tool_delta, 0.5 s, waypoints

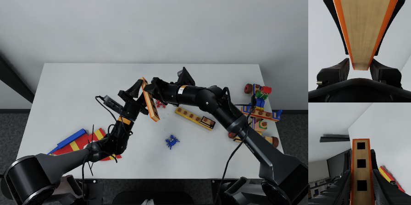R -5 579 315, -72 56 40, 55 82 -16, 31. L -33 601 346, 40 -12 91, 57 80 -15, 38. Camera 884, 1 91 42, 100 -1 0

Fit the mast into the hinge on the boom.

R500500500500500501522 L500501501499500500478
